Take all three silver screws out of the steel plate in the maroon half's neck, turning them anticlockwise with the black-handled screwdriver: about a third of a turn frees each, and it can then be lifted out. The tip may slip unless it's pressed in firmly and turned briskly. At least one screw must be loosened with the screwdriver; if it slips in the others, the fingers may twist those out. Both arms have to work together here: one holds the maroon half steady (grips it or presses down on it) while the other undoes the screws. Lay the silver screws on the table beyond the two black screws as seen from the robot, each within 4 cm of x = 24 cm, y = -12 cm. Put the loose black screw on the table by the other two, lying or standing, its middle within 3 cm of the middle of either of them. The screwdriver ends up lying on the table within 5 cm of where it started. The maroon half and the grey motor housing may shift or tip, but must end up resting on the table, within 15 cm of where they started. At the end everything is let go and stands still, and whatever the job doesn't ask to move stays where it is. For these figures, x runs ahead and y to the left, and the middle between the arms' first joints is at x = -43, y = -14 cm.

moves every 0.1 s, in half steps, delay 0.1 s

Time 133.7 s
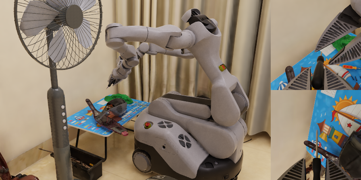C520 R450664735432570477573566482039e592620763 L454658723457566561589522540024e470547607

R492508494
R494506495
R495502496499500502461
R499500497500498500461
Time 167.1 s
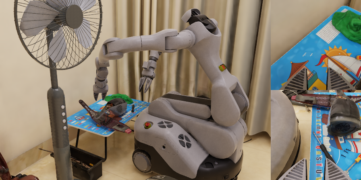C520 R507685750468579447414499550034e612585782 L429692730483581556596501528039e467566623

L473498421498478499500
L474502419497478501500
L476502420497478501500e508510431
L485500451500486500500e507510452
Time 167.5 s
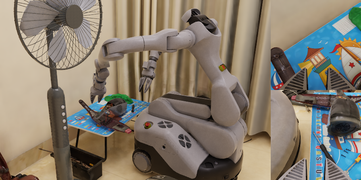C520 R507685750468579447414499550034e612585782 L424691718475581552592502540039e467566613

L492514441499486497500
L488514435498484499500
L485510433498482499500
L492508456498490499500
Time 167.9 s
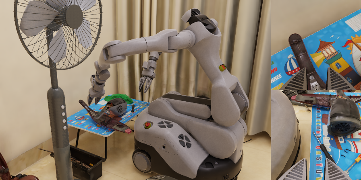C520 R507685750468579447414499550034e612585782 L421692708469581549587503550039e468567604

L498516466498494499500
L501522470498494499500
L504524469
L503520475500496500500
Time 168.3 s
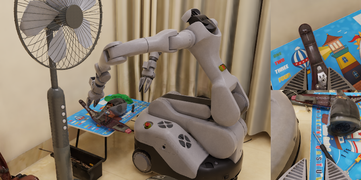C520 R507685750468579447414499550034e612585782 L420694701467582547584503554039e469567600

L504514482
L504514486
L505514489
L506516487
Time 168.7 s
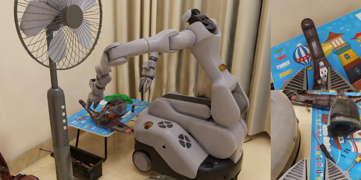C520 R507685750468579447414499550034e612585782 L420696699466581547584503555039e469569599

L505516489
L507516490
L507516490
L506514492
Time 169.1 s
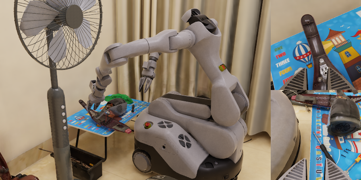C520 R507685750468579447414499550034e612585782 L421698698466581547584503555039e470569599

L503508493
L503506495
L503506495
L503504495
L503504495
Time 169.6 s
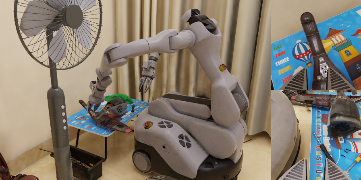C520 R507685750468579447414499550034e612585782 L421699698466581547584503555039e470570598

L502502496
hold
hold
hold
L501510503501504498471
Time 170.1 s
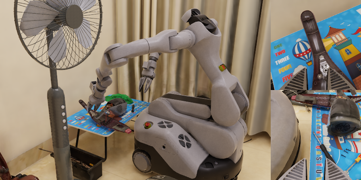C520 R507685750468579447414499550034e612585782 L421699697466582547583503555039e470570598

L502516505503506499471
L502518505503506499486
L504514506
L500512504
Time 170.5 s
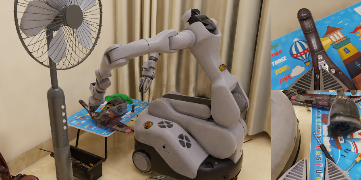C520 R507685750468579447414499550034e612585782 L422702698469581549585501552009e470571599

L503512504502502501500
L504512502
L502512501
L500512500
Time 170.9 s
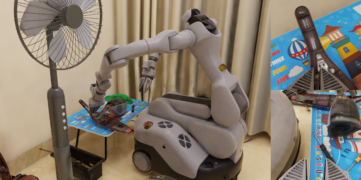C520 R507685750468579447414499550034e612585782 L422704698469581550586501551009e469572600

L502508501
L502504501
hold
hold
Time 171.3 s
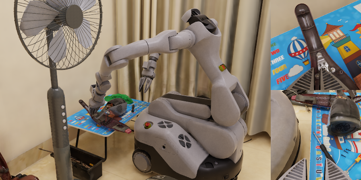C520 R507685750468579447414499550034e612585782 L422705698469581550586501551009e469573600

L501504503
L501508503
L501508503
L500506500
L500506500
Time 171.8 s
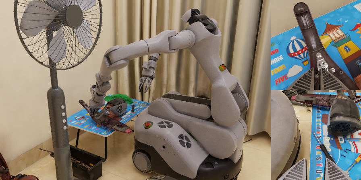C520 R507685750468579447414499550034e612585782 L422706699469581550586501551009e469574601

L500506500
L502504501
L500504500
L500504500
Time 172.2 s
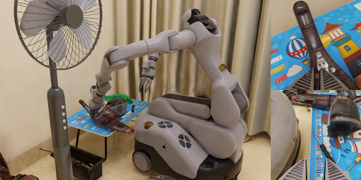C520 R507685750468579447414499550034e612585782 L422707699469581550586501551009e469574601

L500506500
L500504500
hold
hold
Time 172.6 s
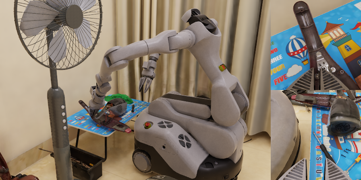C520 R507685750468579447414499550034e612585782 L422707699469581550586501551009e469574602

hold
L502500501500500500495
L500500500500500500495
L500500500500500500495
hold
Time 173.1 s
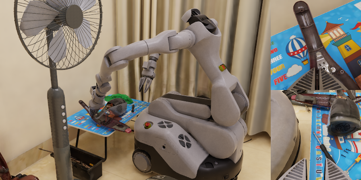C520 R507685750468579447414499550034e612585782 L422707699469581550586501551005e469574602

hold
L500500500500500500507
L501498498
L501494498
L501492498
L499488497
L497486496
L497486496
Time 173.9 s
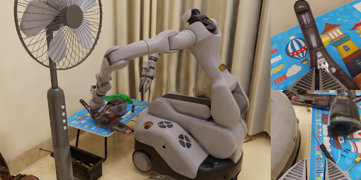C520 R507685750468579447414499550034e612585782 L422706699469581550586501551005e469574601

L497484496
L499482497
L499488497
L496494498
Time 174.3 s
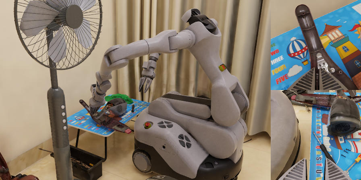C520 R507685750468579447414499550034e612585782 L423703698469581550586501551005e469572599

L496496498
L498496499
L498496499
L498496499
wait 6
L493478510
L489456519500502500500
